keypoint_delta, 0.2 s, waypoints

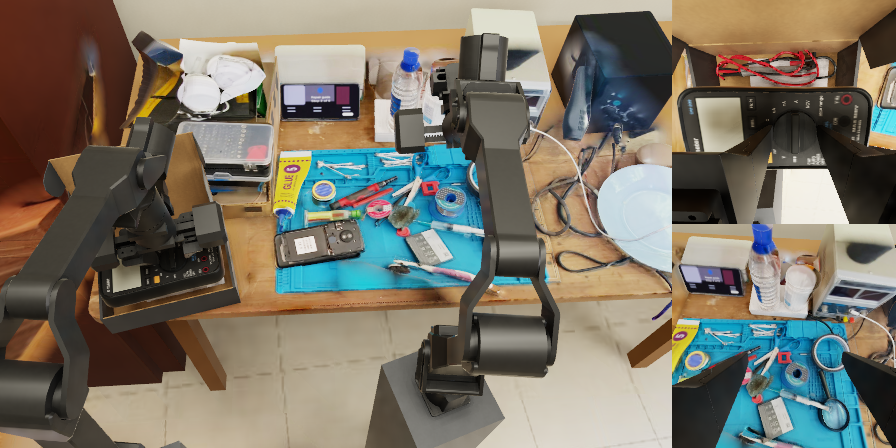R 176 653 591, 1 77 63, 100 -5 5, 86. L -251 740 419, -3 99 12, 97 0 25, 37. Camera 859, 0 84 54, 100 0 0

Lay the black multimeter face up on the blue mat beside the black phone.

R500500500 L502490491463501489535501507
